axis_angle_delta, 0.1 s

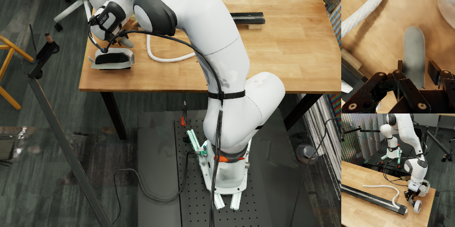R 407 -539 48, -13 -15 -98, 70 69 -20, 41. Camera 203 340 1027, -1 -45 -89, -100 1 1

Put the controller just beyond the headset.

position: 0.8 -0.4 -1.3; rotation: -0.68 0.26 0.69 0.9; gripper: 0.2
